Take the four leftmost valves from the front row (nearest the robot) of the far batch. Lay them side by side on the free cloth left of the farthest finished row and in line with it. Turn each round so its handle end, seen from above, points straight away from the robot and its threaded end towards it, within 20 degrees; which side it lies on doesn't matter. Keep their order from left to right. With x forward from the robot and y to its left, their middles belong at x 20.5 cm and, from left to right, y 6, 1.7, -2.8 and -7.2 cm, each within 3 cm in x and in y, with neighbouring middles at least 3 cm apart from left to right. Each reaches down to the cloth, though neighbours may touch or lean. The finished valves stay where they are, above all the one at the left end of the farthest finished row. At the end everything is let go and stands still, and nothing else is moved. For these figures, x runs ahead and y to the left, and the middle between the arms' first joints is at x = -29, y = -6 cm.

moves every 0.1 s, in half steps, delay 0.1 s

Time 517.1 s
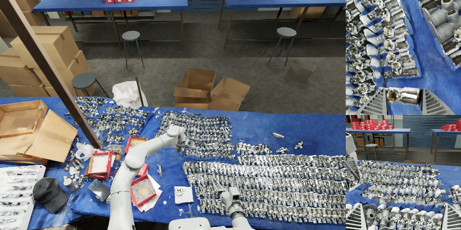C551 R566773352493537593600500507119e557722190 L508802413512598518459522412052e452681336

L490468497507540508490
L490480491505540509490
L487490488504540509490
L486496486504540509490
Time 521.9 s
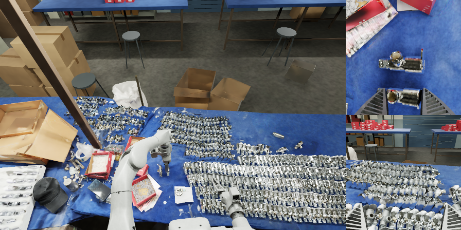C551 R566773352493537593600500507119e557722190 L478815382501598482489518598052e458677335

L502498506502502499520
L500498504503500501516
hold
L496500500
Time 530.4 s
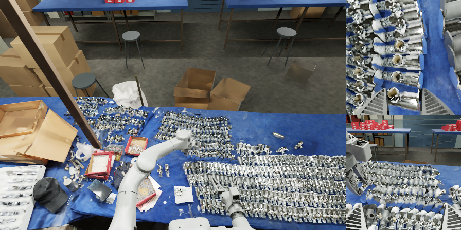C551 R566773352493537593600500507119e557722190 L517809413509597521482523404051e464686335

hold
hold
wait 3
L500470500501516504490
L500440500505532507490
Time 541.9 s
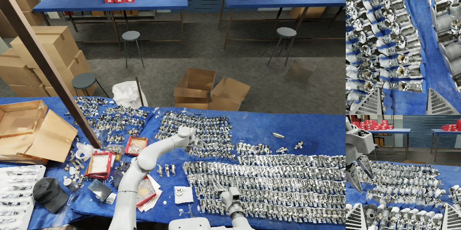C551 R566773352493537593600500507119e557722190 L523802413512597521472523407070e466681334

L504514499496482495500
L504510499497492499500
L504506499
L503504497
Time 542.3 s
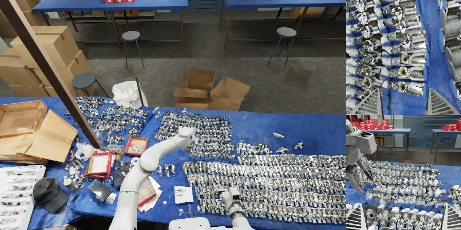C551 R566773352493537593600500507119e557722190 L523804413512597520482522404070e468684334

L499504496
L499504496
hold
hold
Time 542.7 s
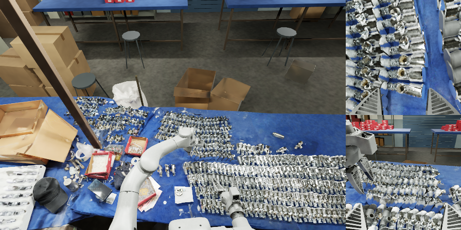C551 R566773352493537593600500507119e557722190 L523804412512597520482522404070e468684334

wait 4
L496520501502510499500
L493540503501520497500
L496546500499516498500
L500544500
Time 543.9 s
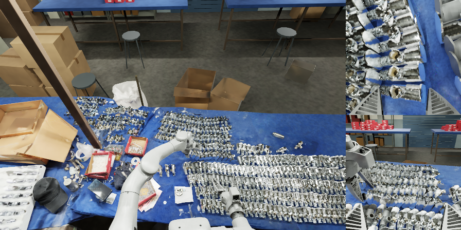C551 R566773352493537593600500507119e557722190 L521815413514597520473523406070e468691334

L505502496499500498464
L504498499499500498464
L504498500501500497482
L505498502502500499481
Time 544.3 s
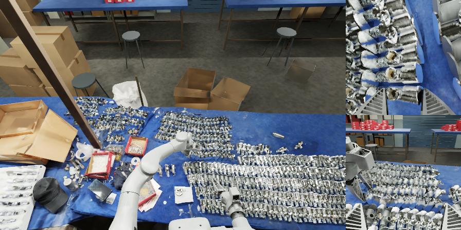C551 R566773352493537593600500507119e557722190 L521816412515597519473522406053e467692334

L503498501500500500481
L503488501
L503478501
L499460503
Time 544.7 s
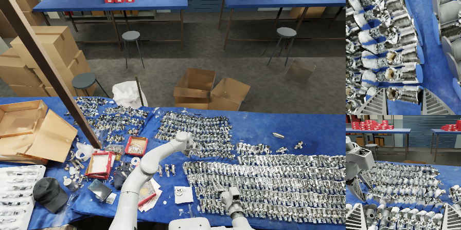C551 R566773352493537593600500507119e557722190 L521816412515597519473522406053e467692334

L493448505
L493464505
L497484503
L500496500
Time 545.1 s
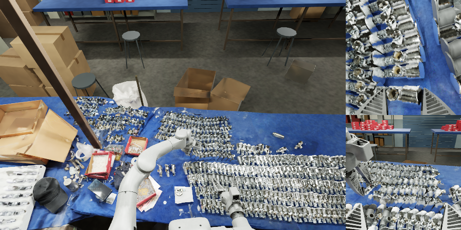C551 R566773352493537593600500507119e557722190 L521809413515597519472523407053e464686335

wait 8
L500468500503516503490
L499438498508532505490
L496436501509540507490
L492450501510540509490
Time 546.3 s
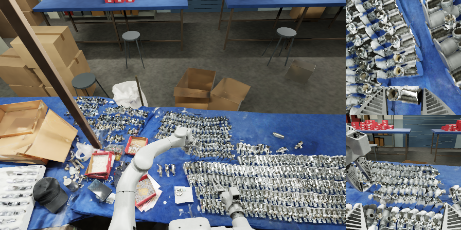C551 R566773352493537593600500507119e557722190 L521802412515597520460524412053e461681335

L492470495508540510490
L492480490505540509490
L491490488505540509490
L488498485505542509490e479496501
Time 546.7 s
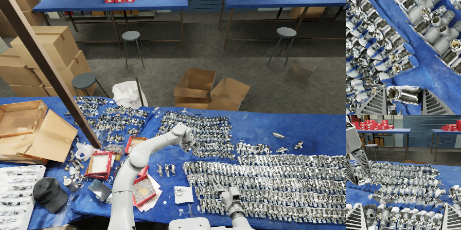C551 R566773352493537593600500507119e557722190 L520796411515597521436525428053e458676334

L487500483504542509490e479498501
L488504479501540508490
L486506475501540508490
L481504479502540510490
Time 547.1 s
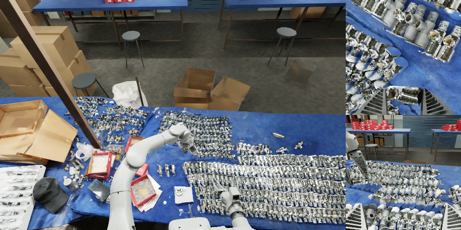C551 R566773352493537593600500507119e557722190 L518795408514597519416522450053e455674335

L484500480501540508490
L486500480501540508490
L485500476501542508490
L483500477501542508490
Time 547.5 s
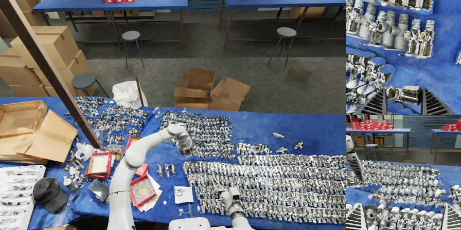C551 R566773352493537593600500507119e557722190 L514796404513598516404516476053e455673334

L482500475498540507490
L482500475496540508490
L482502475496542508490
L483504472496542508490e503508501
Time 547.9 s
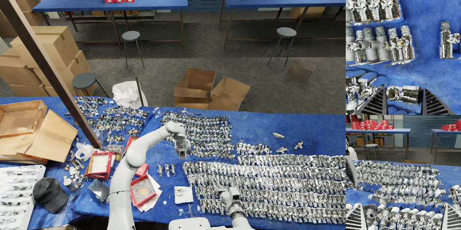C551 R566773352493537593600500507119e557722190 L511795400511599512401511504053e456672334

L482504470496540506490e503510501
L483508466493540505490
L482506468494542507490
L487506466493542505490
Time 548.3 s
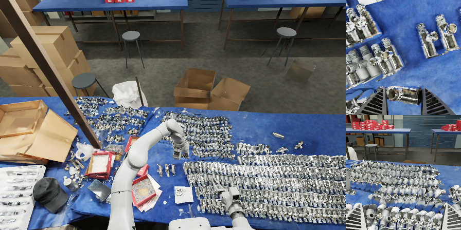C551 R566773352493537593600500507119e557722190 L507795396509599508405507532053e458673334

L487506466493540505490
L485506465491540505490
L487506466491540504490
L489506466491540504490
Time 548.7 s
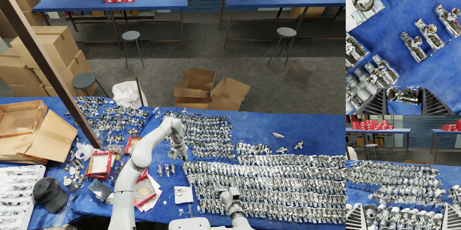C551 R566773352493537593600500507119e557722190 L504795392508600502419505558053e462673333

L490506467491540504490e528480489
L493502471490540502490e532474488
L498494488496542500490
L499500485496542500490
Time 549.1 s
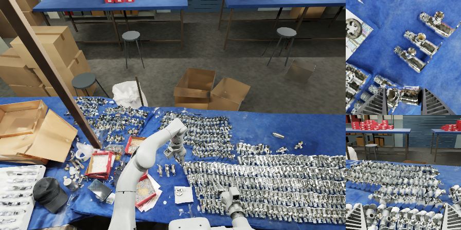C551 R566773352493537593600500507119e557722190 L501796387505600494438508578053e466671332

L497512486494540500490
L498520488493540498490e524510495
L500532489493540498490
L502538495493542498490
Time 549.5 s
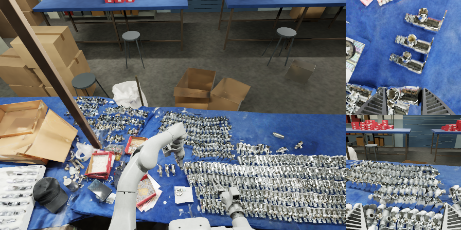C551 R566773352493537593600500507119e557722190 L500799385504599489463511592053e469671331

L504546494492538496490
L503548490492532496490
L501542491493526498490
L499534492496514500490
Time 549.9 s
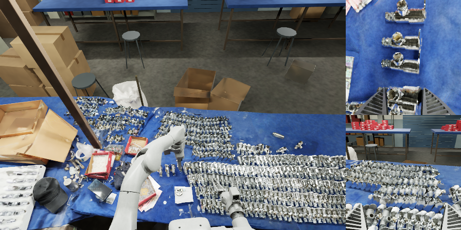C551 R566773352493537593600500507119e557722190 L500806385502599485487516598053e473678331

L499530492
L495524493
L495520498
L496514500
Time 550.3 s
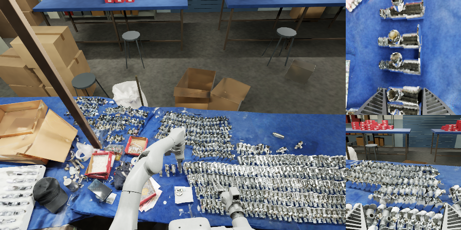C551 R566773352493537593600500507119e557722190 L501811385503599483491517598053e475683331

L495514498
L496516495
L494518496
L494514496
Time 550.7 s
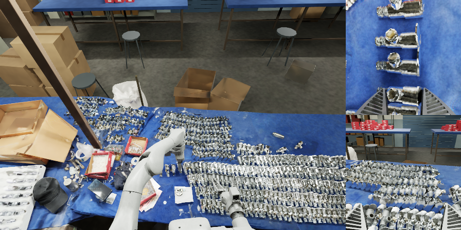C551 R566773352493537593600500507119e557722190 L501813385503599483491517598053e475685331

L494510496
L496508495
L494506496499500503519
L494506496499500503519
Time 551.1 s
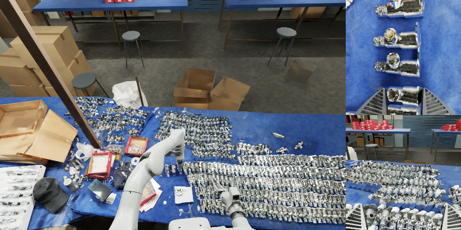C551 R566773352493537593600500507119e557722190 L501814385503599483491517598054e475686331

L494504496498500501515
L493504494
L495504498
L497502497
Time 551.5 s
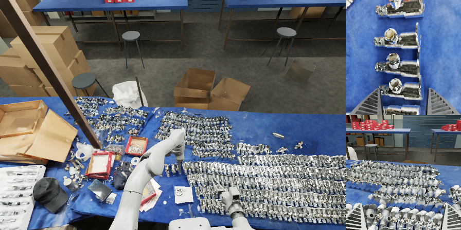C551 R566773352493537593600500507119e557722190 L501815385502599483491517598069e476686331

hold
hold
hold
hold
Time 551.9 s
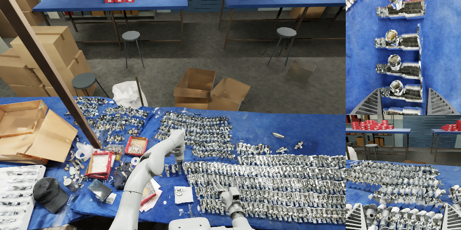C551 R566773352493537593600500507119e557722190 L500815384502598483491518598069e475686331

hold
L501480502
L501460502
L497434499
L493418494
L486408492
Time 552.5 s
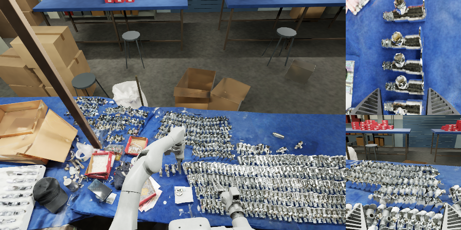C551 R566773352493537593600500507119e557722190 L500806383502598482491518598069e473679331

L482408487
L485442495
L493478503
hold
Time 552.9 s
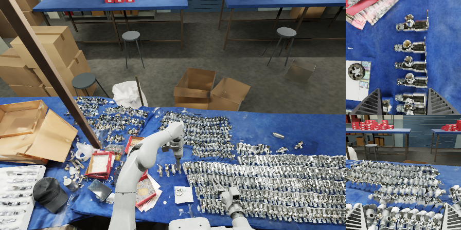C551 R566773352493537593600500507119e557722190 L498793382502598482491518598069e468666330

hold
hold
hold
hold
hold
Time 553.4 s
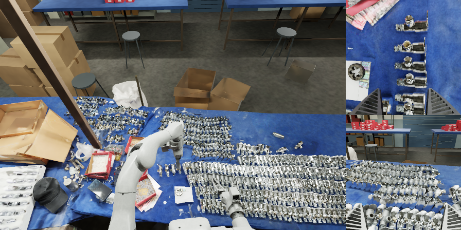C551 R566773352493537593600500507119e557722190 L498793382502598483491518598069e468666330

hold
hold
hold
hold
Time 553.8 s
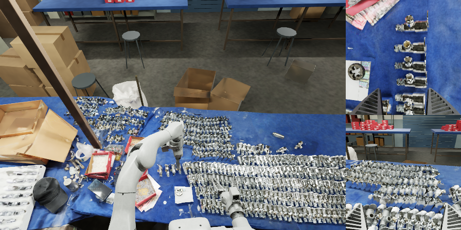C551 R566773352493537593600500507119e557722190 L498793382502598483491518598069e468666330

hold
hold
hold
hold
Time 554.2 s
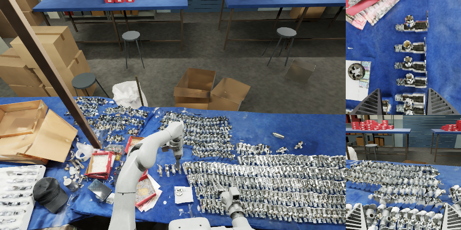C551 R566773352493537593600500507119e557722190 L498793382502598483491518598069e468666330

done
